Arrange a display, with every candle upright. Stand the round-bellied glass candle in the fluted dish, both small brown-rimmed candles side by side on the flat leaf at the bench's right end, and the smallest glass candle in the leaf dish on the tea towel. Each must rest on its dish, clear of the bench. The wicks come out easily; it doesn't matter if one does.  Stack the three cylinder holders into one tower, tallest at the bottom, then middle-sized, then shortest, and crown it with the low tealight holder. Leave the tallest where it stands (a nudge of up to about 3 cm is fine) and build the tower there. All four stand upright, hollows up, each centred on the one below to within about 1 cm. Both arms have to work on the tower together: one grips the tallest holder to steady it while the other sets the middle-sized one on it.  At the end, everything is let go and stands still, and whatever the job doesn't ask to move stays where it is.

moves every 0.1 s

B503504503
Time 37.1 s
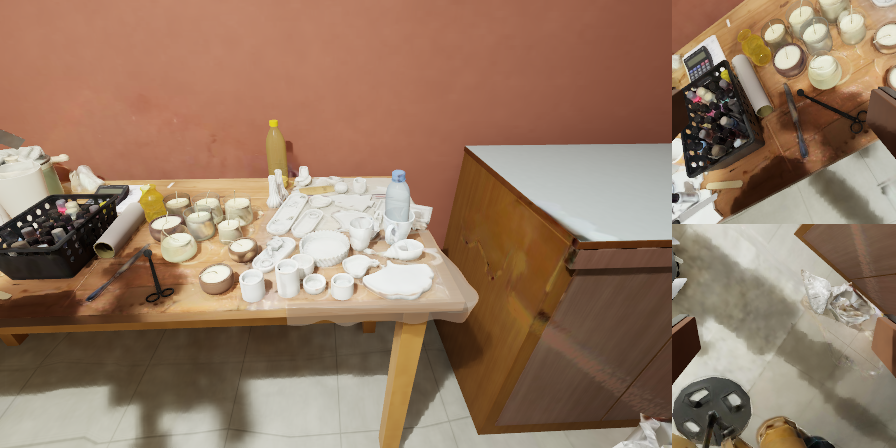C531 R633527280502596529577480561074e687505223 L388528356500564577586540467075e340544322 E500532

B505509507
B508513510
B510516511
B511517512
B511517513
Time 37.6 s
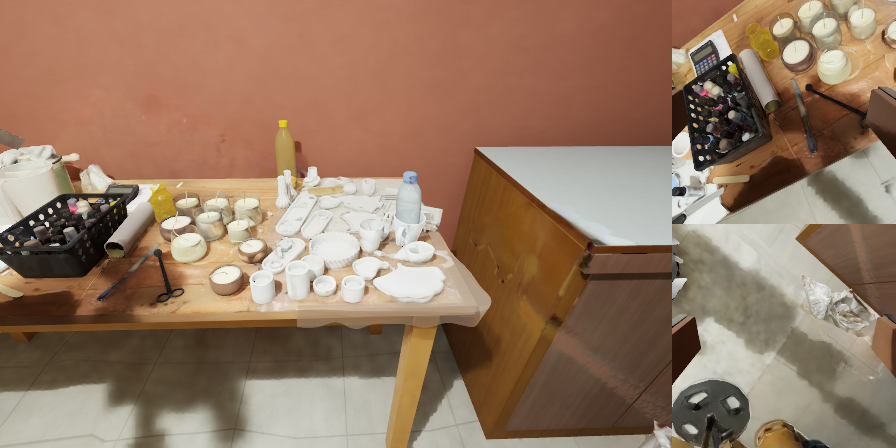C532 R635528282502596529576480562074e689506224 L389529355499564577586540468075e341545321 E500532

B511517513
B511518513
B512518513
B512518513
B512518514
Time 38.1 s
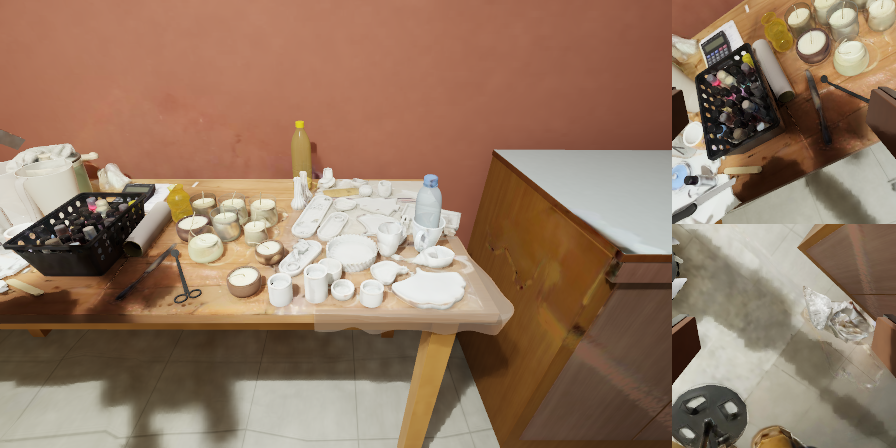C532 R635528282502596529576480561074e690506225 L390529356499564577586540467075e342545323 E500532

B512518514
B511517513
B511517513
B511517513
B512517513
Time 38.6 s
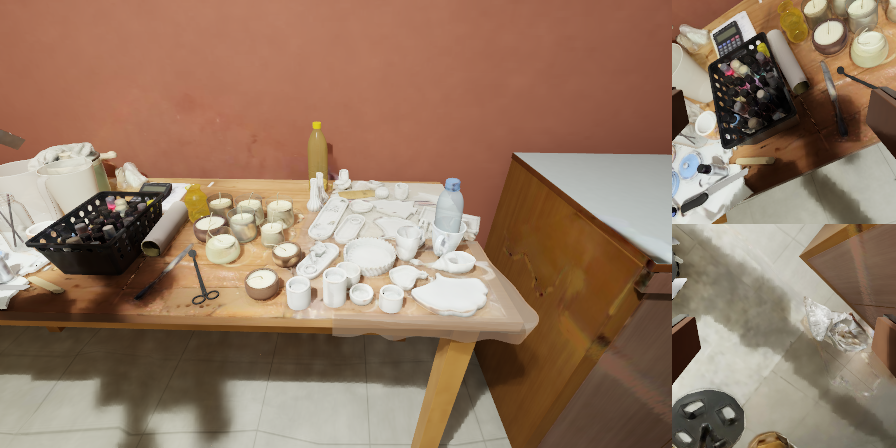C532 R635530276502596529576480561074e689509218 L389532351500564577586540467075e341547317 E500532

B512518513
B512518513
B512518514
B512518513
B511517514
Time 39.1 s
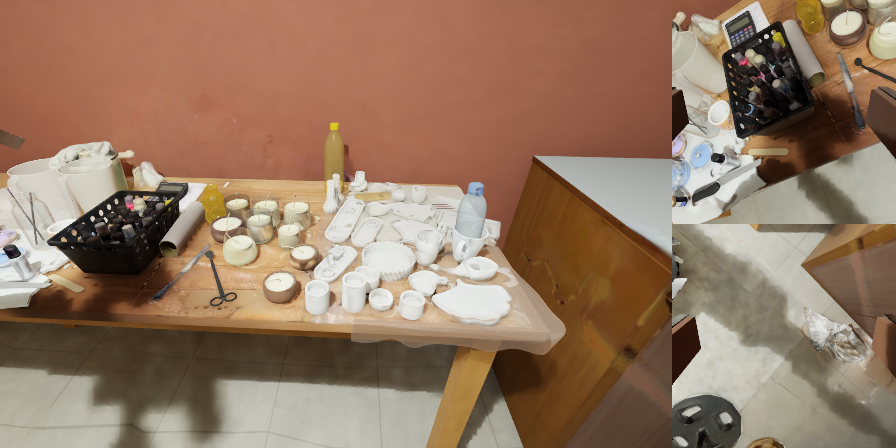C532 R632529282502596529576480562074e687507225 L387530356499564577586540468075e339546322 E500532

B511517513
B511517513
B512517514
B512518514
B512518513
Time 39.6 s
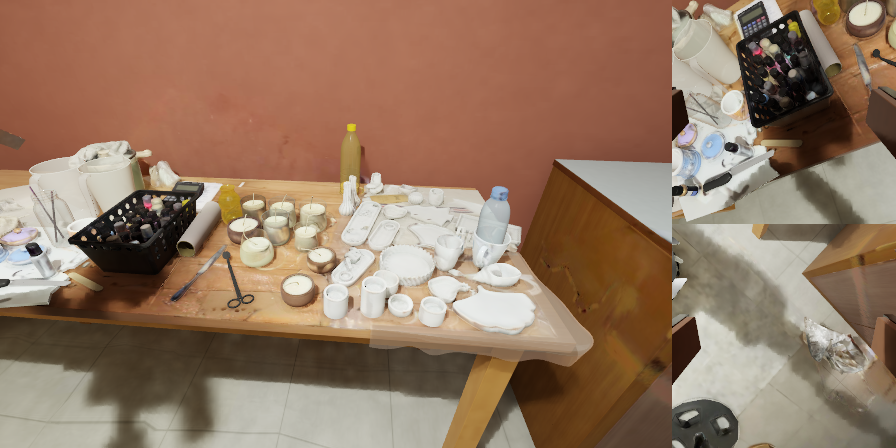C532 R634526282502596529576480561074e688505224 L389528356499564577586540467075e341543323 E500532

B512518513
B512518513
B512517513
B512517513
B511517514
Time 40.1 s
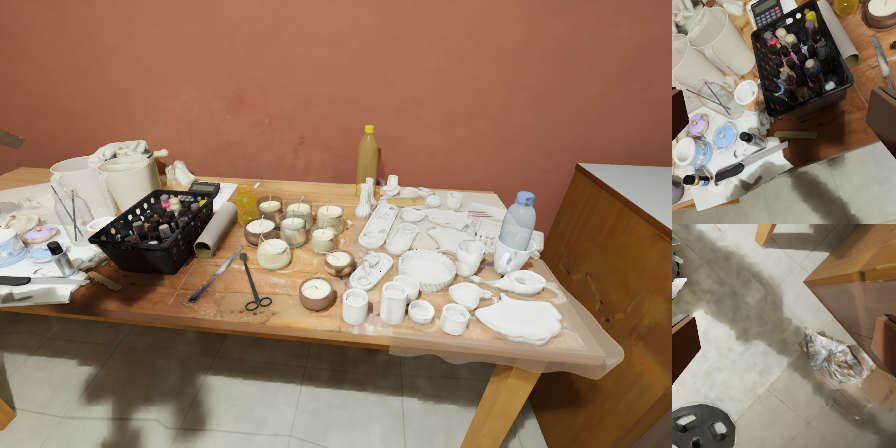C532 R632527282502596529576480562074e687505226 L385528354498564577586540469075e338543319 E500532

B511517514
B511518514
B512518513
B512518513
B512517513
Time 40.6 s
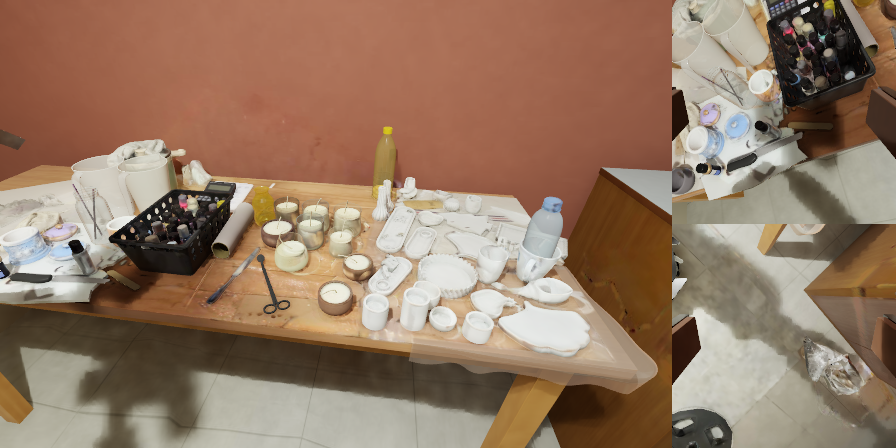C532 R633528283502596529576480562074e688506226 L387529355499564577586540468075e340544321 E500532

B512517513
B512517513
B512517513
B512517513
B512517513
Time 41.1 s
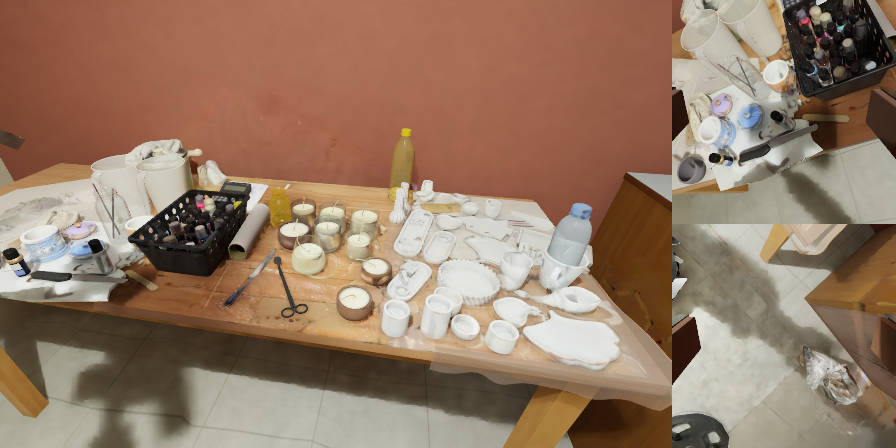C532 R633529282502596529576480562074e688508225 L387531355499564577586540468075e340546321 E500532

B512517513
B509513510
B506509507
B504505504
hold
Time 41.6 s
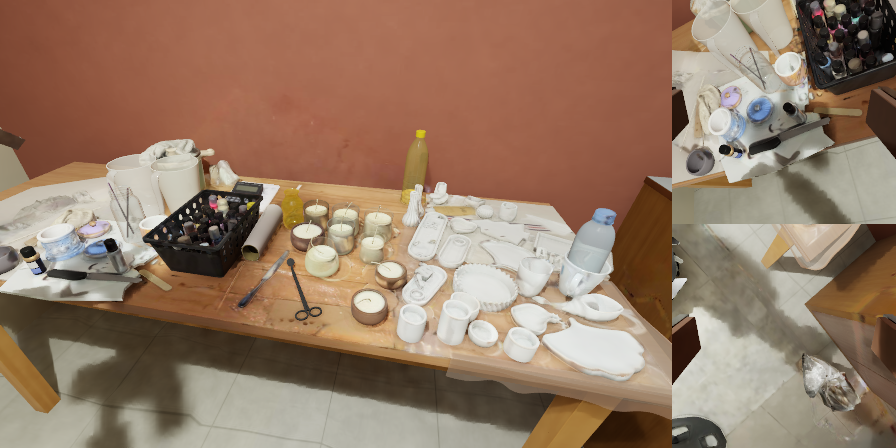C532 R638529281502596529576480562074e693508223 L392531354499564577586540468075e345546320 E498533

hold
hold
hold
E365541
E365541
E411515
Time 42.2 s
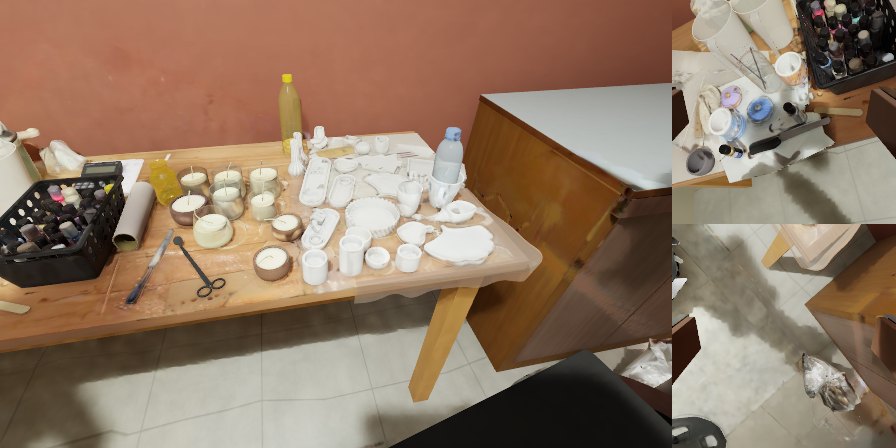C540 R609526328491596528548480586074e681504295 L354527304471564571592540502075e322543255 E478540

E475501
hold
hold
R491504503
R481508507
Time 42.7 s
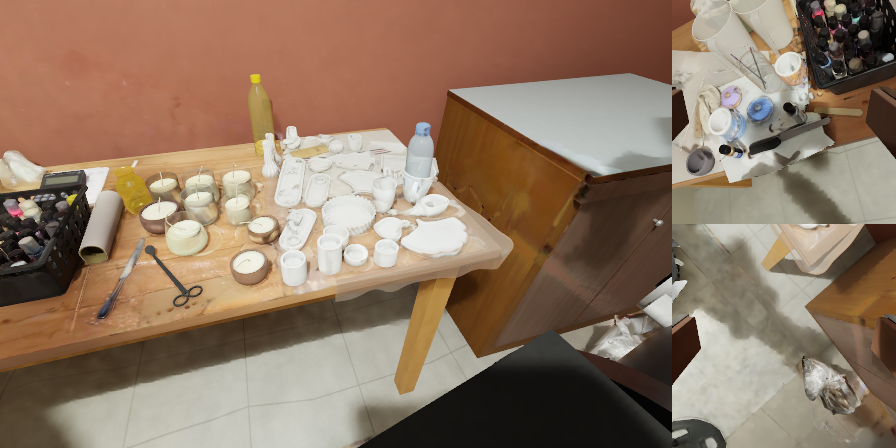C540 R598527337488596527540480589074e674503311 L349527291465564568591540510075e321543239 E473540

R469515512
R460521515
R455525516499500501500
R451526518
R451527518499501502500
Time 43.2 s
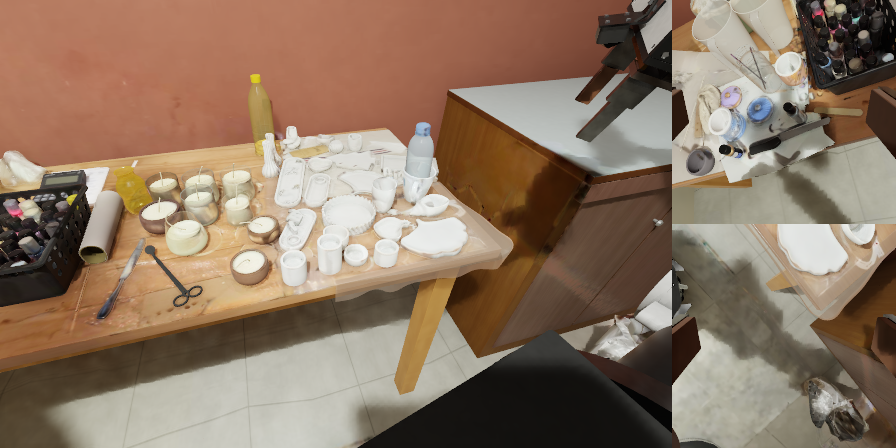C540 R573539346485595526541481589074e662494318 L349527291465564568591540510075e321543239 E473540

R451528518498501503500
R451528518498500503500
R451528518498500503500
R450528518498501503500
R450528518499501502500
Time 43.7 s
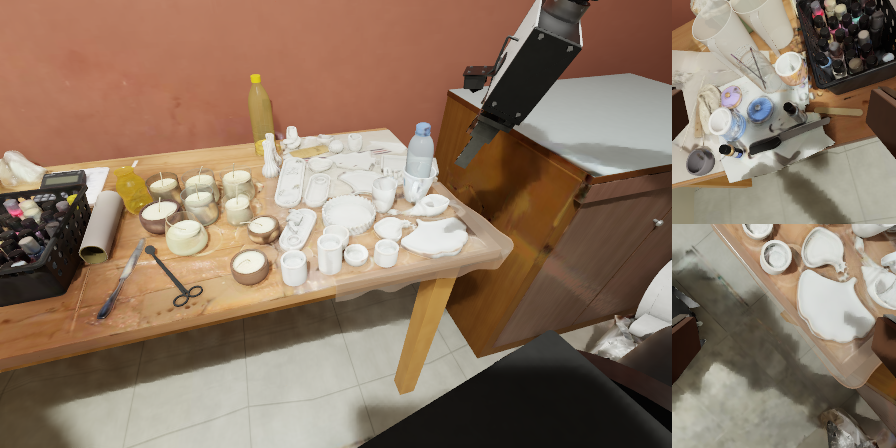C540 R545554356479595524543487589074e644487330 L349527291465564568591540510075e321543239 E473540

R451528517499500502500
R451529517498500503500
R450530518498501503500
R451529518498501502500
R451529517498500503500
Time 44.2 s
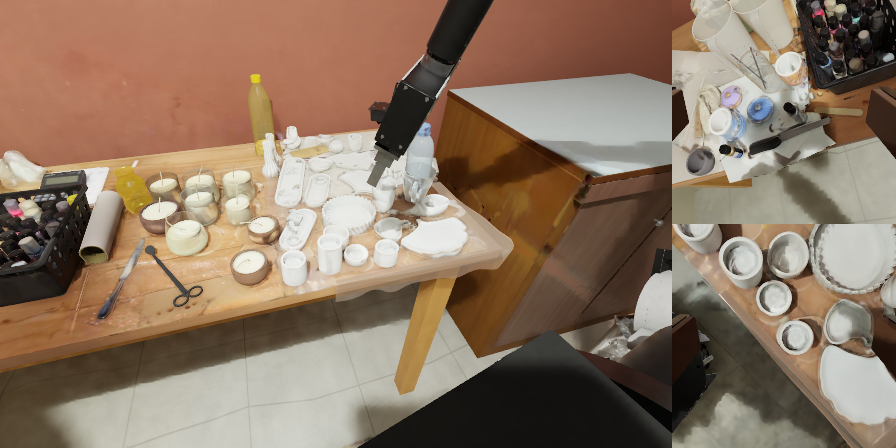C540 R517569366473594522544492589074e619485344 L349527291465564568591540510075e321543239 E473540

R451529517499500503500
R450530518499501503500
R450530517498501503500
R451530517498500502500
R450531518499500503500
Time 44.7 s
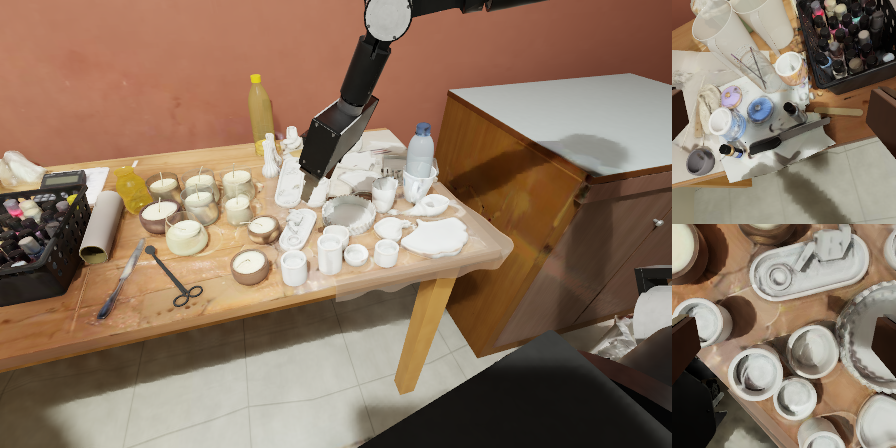C540 R489585377467592520546497589074e594493356 L349527291465564568591540510075e321543239 E473540

R449531517499500503500
R450531517499501502500
R453529516499500502500
R456528515
R467522510
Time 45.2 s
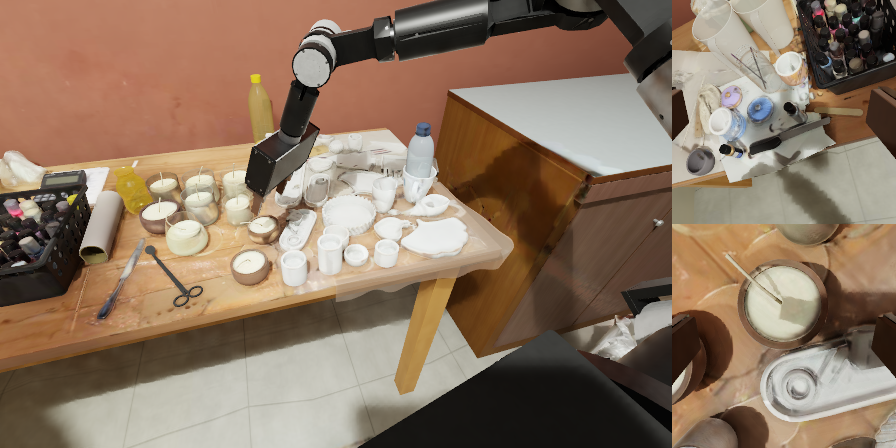C540 R464600386464591519546500589074e572506363 L348527291465564568591540510075e321543239 E473540

R477515507
R488508504
R497502500
hold
hold
R501511502
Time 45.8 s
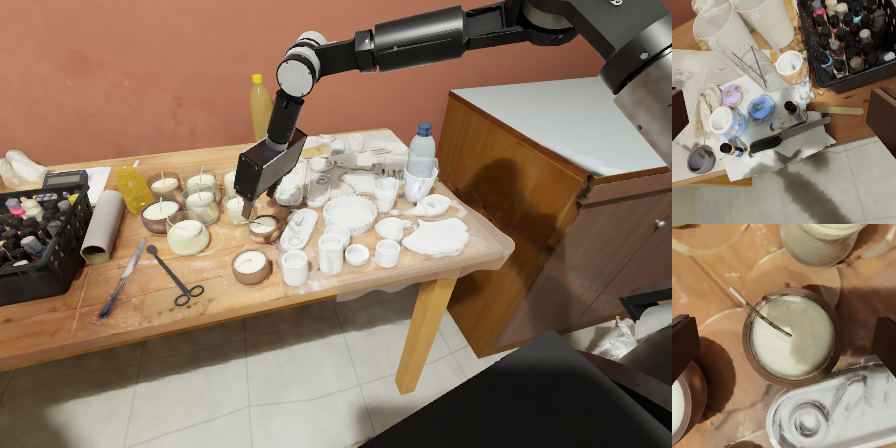C540 R460604387464591519546500589074e566510364 L349527291465564568591540510075e321543239 E473540

R503522504
R503524502
R502522500
R501517500
R501511500
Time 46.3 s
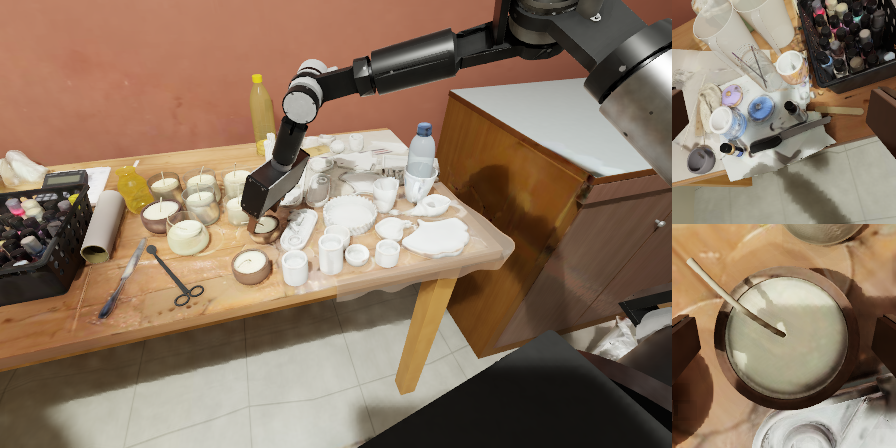C540 R460614388464591519546500589074e565514366 L349527291465564568591540510075e321543239 E473540

R500510500
R500510500
R500505500
hold
hold
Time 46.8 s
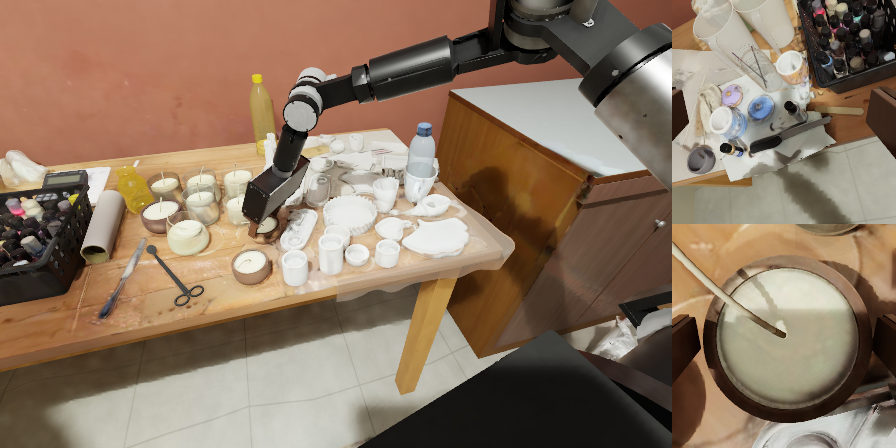C540 R460617388464591519546500589074e564516367 L349527291465564568591540510075e321543239 E473540

hold
R500500500500501500460
R500500500500501500460
R501500500500500500460
R501500500500500500460
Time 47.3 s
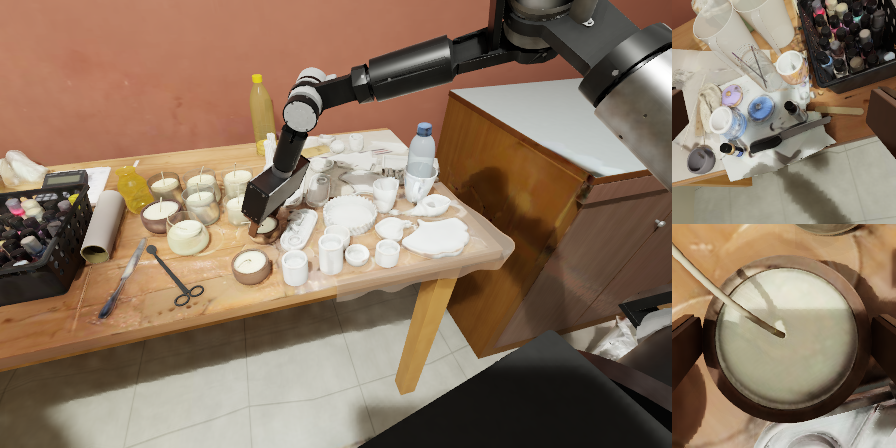C540 R460617388464591519546500589070e564515366 L349527291465564568591540510075e321543239 E473540

R500500500500500500460
R500487500
R500474500
R499461501
R499455501
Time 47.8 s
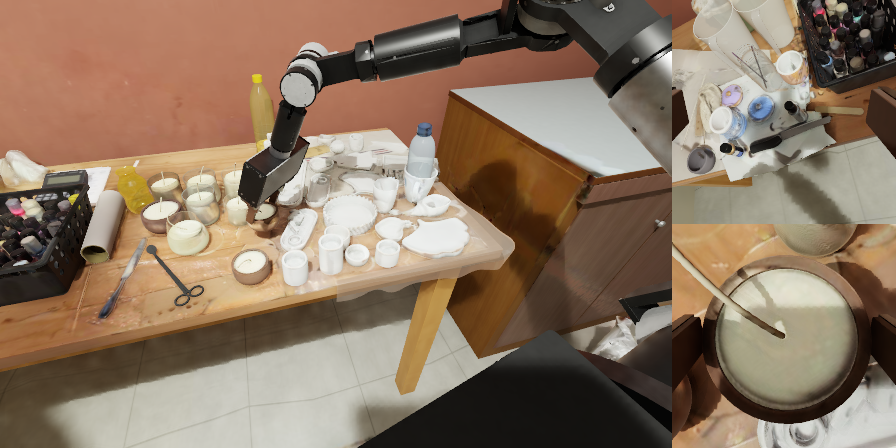C540 R461605388465592519547500589070e568511365 L349527291465564568591540510075e321543239 E473540

R509462501
R519470501500499501490
R537477501500496500490
R551483502500495500490
R558488503500494501490
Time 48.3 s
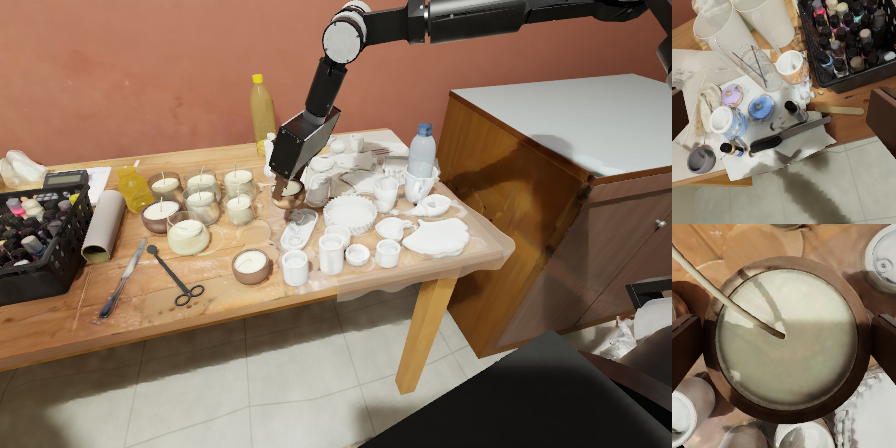C540 R479592388463591516541500591070e587504364 L349527291465564568591540510075e321543239 E473540

R559491502500493500490
R560494502500493500490
R560496503500493501490
R560499502500493501490
R560501502500493500490
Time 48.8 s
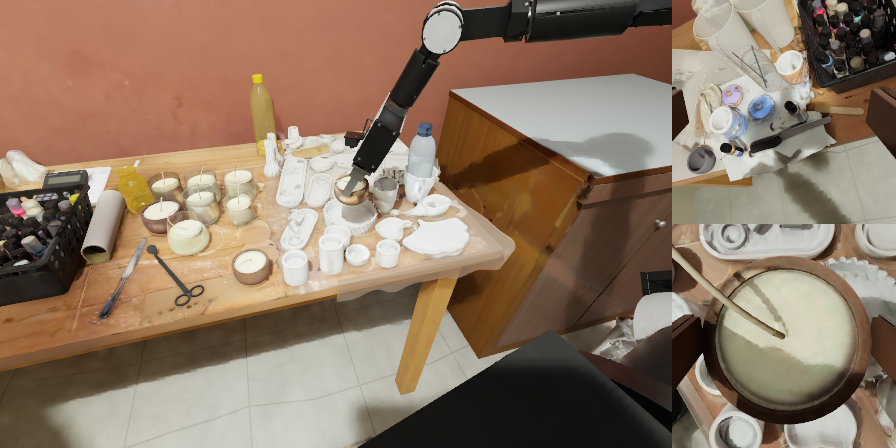C540 R512590389461591511526500596070e622506364 L349527291465564568591540510075e321543239 E473540

R560502502500493500490
R560504502499493501490
R559507502500493500490
R558508502500493500490
R558511502500493501490
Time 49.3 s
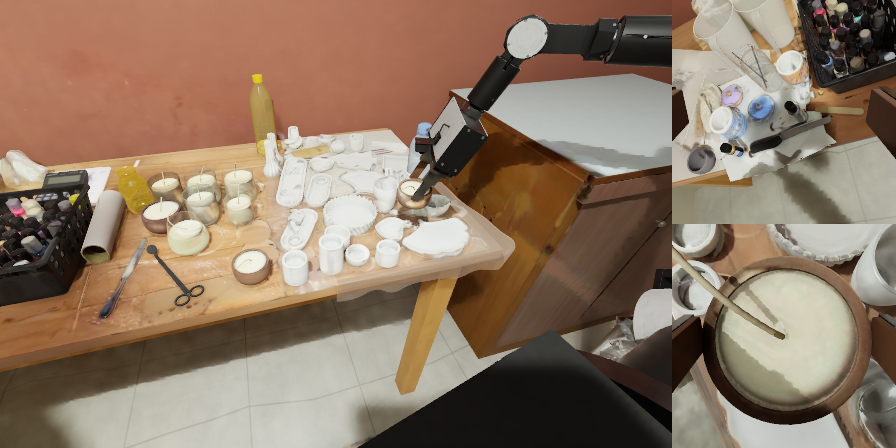C540 R545594390460592505512500599070e652518357 L349527291465564568591540510075e321543239 E473540

R558515502500493501490
R551521501499495501490
R545526501500498500490
R529526500
R512522500
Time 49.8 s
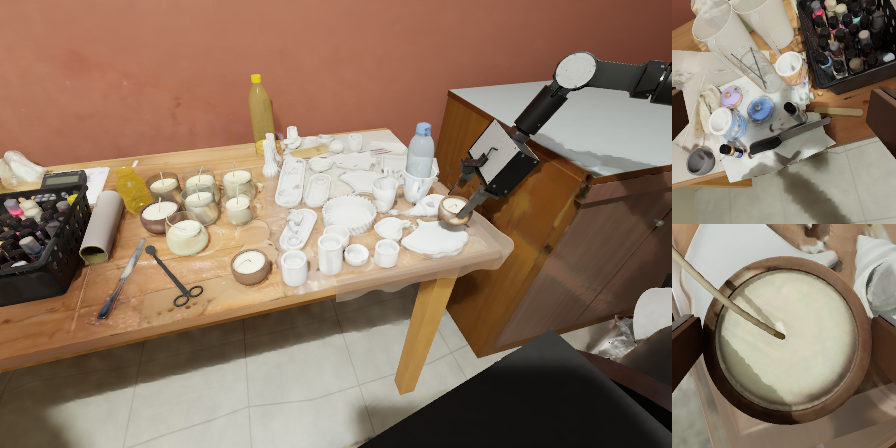C540 R567606390459591503505500600070e670531348 L349527291465564568591540510075e321543239 E473540

R506512500
R502503499
hold
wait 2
R498506502499499501490
R497511505
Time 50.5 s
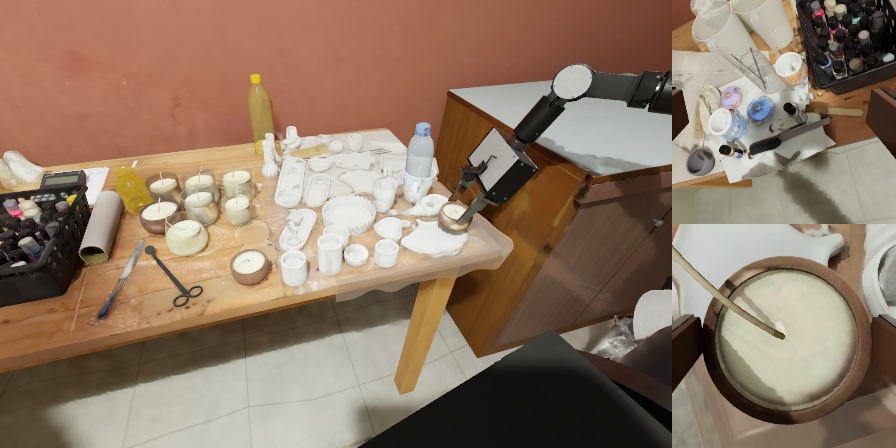C540 R567610391459591501505501600070e671533348 L349527291465564568591540510075e321543239 E473540

R499512503
R500511500
R501506499
hold
hold
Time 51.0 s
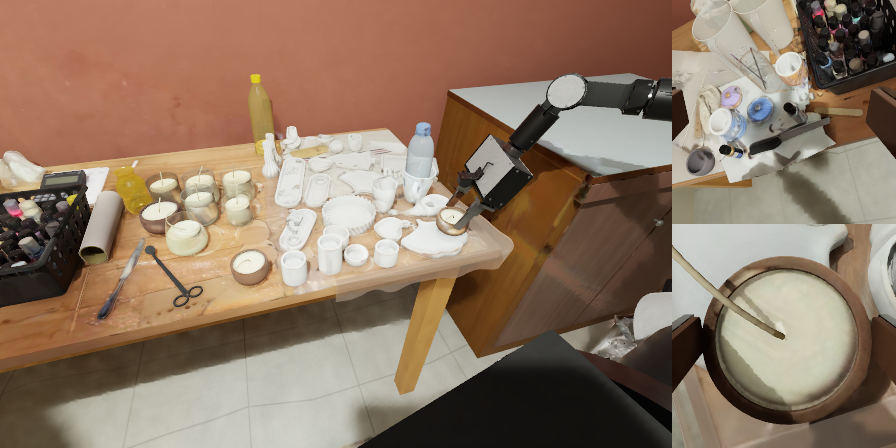C540 R567613391459591501505501600070e671534349 L349527291465564568591540510075e321543239 E473540

hold
R500499500500499500514
R500499500500499500505
R499487500
R499474500
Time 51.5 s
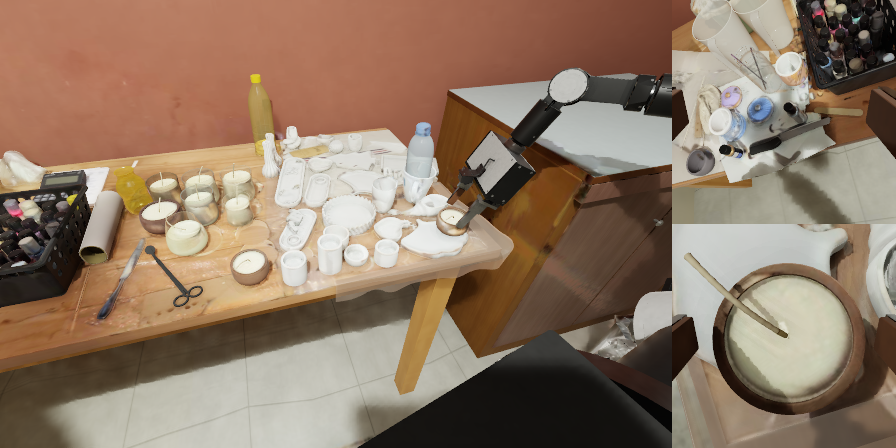C540 R568610391459591500503501600076e670532349 L349527291465564568591540510075e321543239 E473540

R489463498501502500500
R479457495501504500500
R463465490501508500500
R450475486500513500500
R445486483500514499500
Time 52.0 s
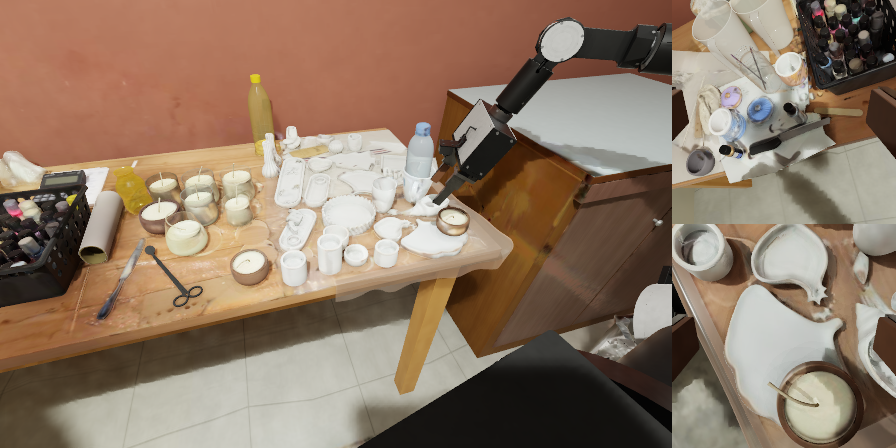C540 R549593386460591508521501598076e657518352 L349527291465564568591540510075e321543239 E473540

R443495483501515499500
R443502483501516500500
R444506482500515499500
R444508482500515499500
R444510483500516499500
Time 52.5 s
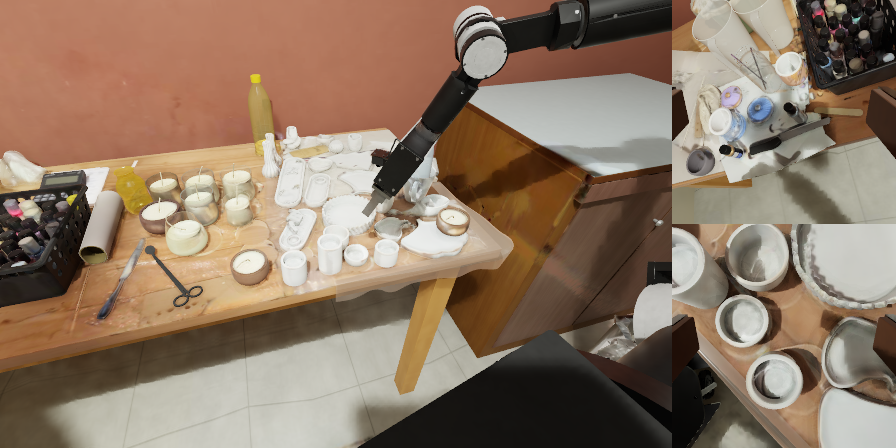C540 R517594377464591520551501586076e623498356 L349527291465564568591540510075e321543239 E473540

R444512482500515499500
R445512482501515499500
R445513482501515499500
R443514482501515499500
R444514482500515499500
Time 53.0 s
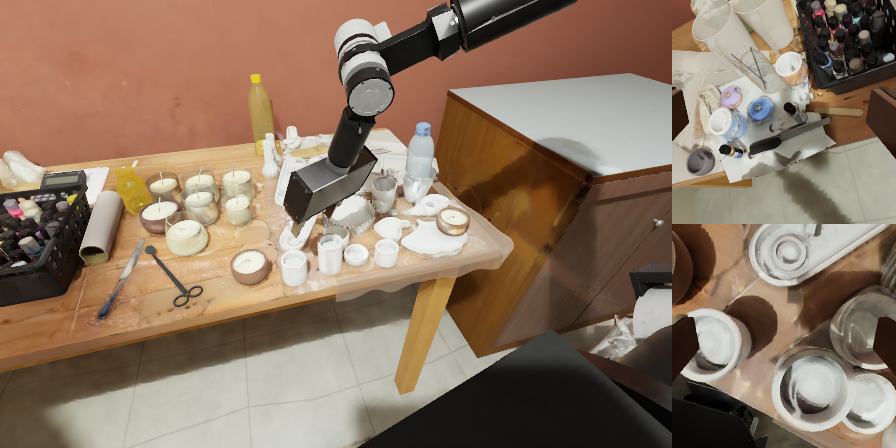C540 R487601368473591531575500567076e580489349 L349527291465564568591540510075e321543239 E473540

R443513482500515500500
R446511482500511500500
R449509483500507499500
R461506487
R471503490
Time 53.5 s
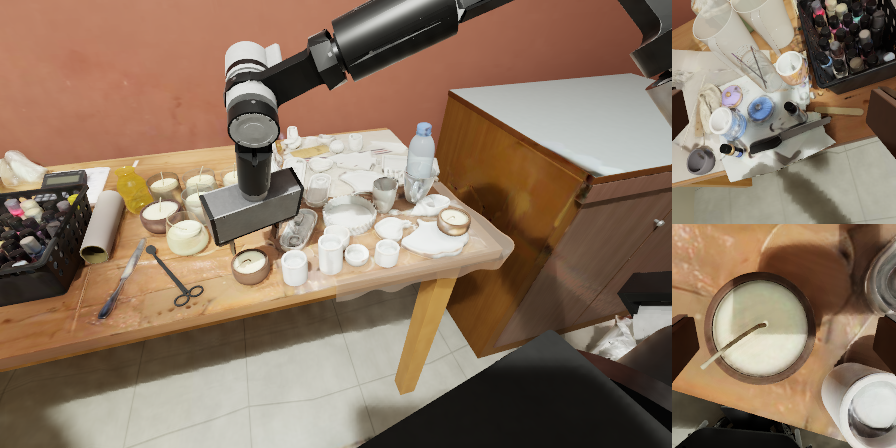C540 R461605360479591535584499554076e551495341 L349527291465564568591540510075e321543239 E473540

R486501496e491509504
R497501498e500505506
hold
hold
hold
R499511500500505501500
